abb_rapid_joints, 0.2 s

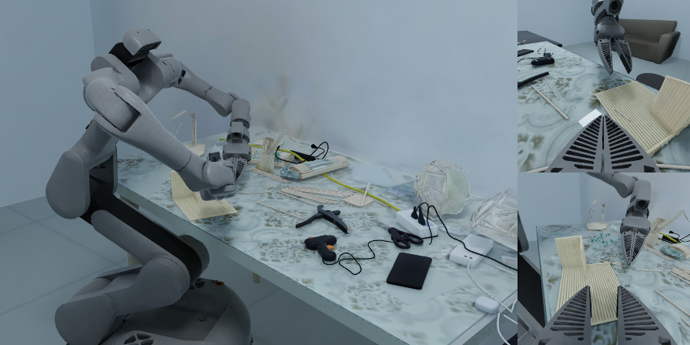R joints 60 -57 -150 -116 49 28 43, 240 13 77, -41 78 -48, 86 50 8, 45. L joints 132 55 -52 -132 -38 -2 -55, 240 173 53, 23 -82 -52, -96 -28 1, 0. Camera 970 -1610 792, -32 88 -34, 94 34 0
T_ROB_R: MoveAbsJ [60.3,-56.9,-149.5,-116.2,48.8,28.3,43.2], vmax, fine, tool0;
T_ROB_R: g_MoveTo 45.1;
T_ROB_L: MoveAbsJ [131.6,55.5,-51.6,-131.6,-37.9,-1.8,-55.2], vmax, fine, tool0;
T_ROB_L: g_MoveTo 0.0;

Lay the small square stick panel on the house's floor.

T_ROB_R: MoveAbsJ [61.3,-59.7,-150.7,-114.6,50.8,27.9,43.2], vmax, fine, tool0;
T_ROB_R: g_MoveTo 46.3;
T_ROB_L: MoveAbsJ [130.5,56.4,-52.2,-131.3,-39.6,0.4,-53.5], vmax, fine, tool0;
